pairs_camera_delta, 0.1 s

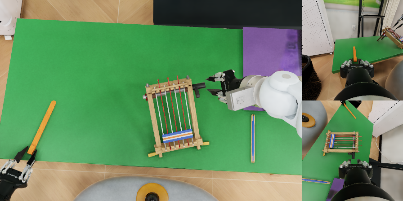R 168 -46 1116, -40 -11 91, -22 -95 -21, 29. L -372 156 1193, 32 -70 64, 94 34 -9, 30. Camera 1461, 0 -26 -97

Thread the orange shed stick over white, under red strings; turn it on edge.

R: position x=-2 y=+16 z=+5 rotation rx=+12.3 ry=-7.4 rz=+0.4 grip=+1 | L: position x=+0 y=+0 z=+0 grip=-1
